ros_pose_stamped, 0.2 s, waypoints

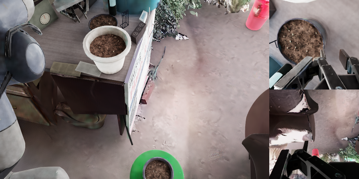R 348 -389 578, 49 0 -87, 1 100 1, 88. L 719 585 426, 18 -17 -97, -69 68 -24, 33. Camera 48 36 1111, 49 21 -84, 39 -92 0
right_pose: {position: {x: 0.3477, y: -0.3890, z: 0.5785}, orientation: {x: 0.006, y: 0.967, z: 0.003, w: 0.255}}
right_gripper: {position: 0.0877}
left_pose: {position: {x: 0.7192, y: 0.5845, z: 0.4258}, orientation: {x: -0.383, y: 0.916, z: -0.112, w: 0.049}}
left_gripper: {position: 0.0328}

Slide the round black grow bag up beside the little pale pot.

left_pose: {position: {x: 0.7306, y: 0.5857, z: 0.4229}, orientation: {x: -0.383, y: 0.915, z: -0.120, w: 0.046}}
